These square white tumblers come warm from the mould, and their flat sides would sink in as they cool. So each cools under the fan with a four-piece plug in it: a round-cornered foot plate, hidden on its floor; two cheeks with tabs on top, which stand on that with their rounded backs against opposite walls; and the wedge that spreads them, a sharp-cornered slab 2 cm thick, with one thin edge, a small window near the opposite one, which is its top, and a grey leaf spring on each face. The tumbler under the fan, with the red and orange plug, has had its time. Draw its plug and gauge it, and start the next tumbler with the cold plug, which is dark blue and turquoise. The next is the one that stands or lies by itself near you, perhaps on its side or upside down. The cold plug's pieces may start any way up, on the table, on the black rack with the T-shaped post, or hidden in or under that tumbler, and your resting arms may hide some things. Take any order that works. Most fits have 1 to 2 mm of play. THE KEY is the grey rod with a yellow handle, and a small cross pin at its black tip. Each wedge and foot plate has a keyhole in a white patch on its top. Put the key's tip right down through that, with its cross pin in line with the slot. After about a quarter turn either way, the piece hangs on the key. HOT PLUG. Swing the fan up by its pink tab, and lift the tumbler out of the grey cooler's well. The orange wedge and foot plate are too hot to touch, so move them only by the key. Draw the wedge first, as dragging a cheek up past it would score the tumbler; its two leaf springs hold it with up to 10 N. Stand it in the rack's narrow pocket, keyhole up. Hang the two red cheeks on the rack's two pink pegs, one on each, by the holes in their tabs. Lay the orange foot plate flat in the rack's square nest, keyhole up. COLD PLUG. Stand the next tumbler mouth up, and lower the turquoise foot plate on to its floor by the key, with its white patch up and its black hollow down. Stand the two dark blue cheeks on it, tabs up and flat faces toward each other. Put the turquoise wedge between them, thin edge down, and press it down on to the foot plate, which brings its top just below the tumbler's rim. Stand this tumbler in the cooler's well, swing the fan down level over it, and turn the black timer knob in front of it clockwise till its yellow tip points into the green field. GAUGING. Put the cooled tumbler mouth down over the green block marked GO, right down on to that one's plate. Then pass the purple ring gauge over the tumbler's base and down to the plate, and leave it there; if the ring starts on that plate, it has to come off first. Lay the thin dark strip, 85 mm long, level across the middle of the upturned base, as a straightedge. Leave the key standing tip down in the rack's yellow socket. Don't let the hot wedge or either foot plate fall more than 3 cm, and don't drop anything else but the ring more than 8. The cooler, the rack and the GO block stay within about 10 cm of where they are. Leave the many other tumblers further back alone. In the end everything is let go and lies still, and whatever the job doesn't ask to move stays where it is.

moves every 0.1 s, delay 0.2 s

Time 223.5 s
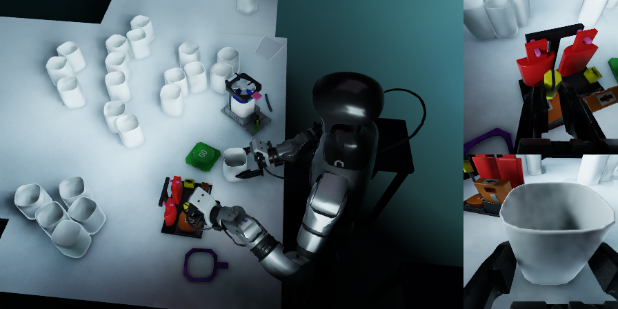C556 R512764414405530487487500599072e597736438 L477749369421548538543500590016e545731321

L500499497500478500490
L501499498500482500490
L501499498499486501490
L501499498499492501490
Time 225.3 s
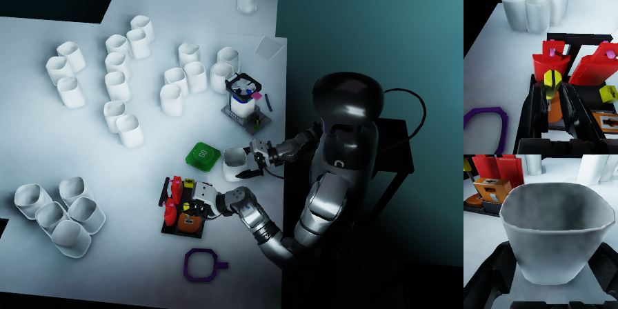C556 R512764414405530487487500599071e597736438 L477748368413548508510501599016e545738331

L499489499
L500495499
L500499498
hold
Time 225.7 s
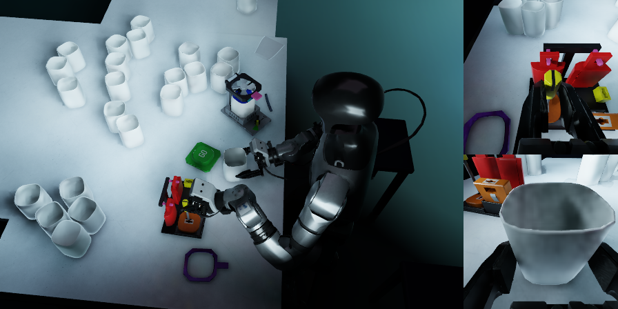C556 R512764414405530487487500599071e597736438 L476745368414549512514500599016e542736331

hold
hold
hold
hold
hold
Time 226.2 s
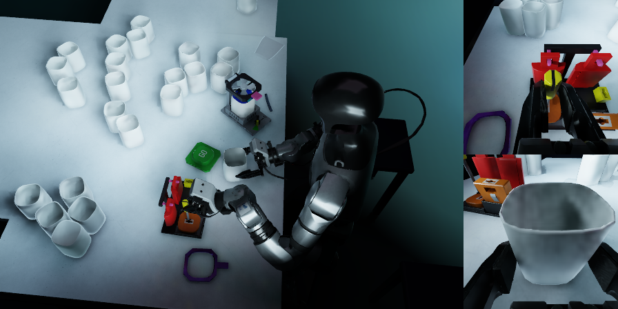C556 R512764414405530487487500599071e597736438 L476744368414549512514500599016e542736330

L500498500
L500496500
L505481507502508503490
L510466515504517505490
L508460536508526508490
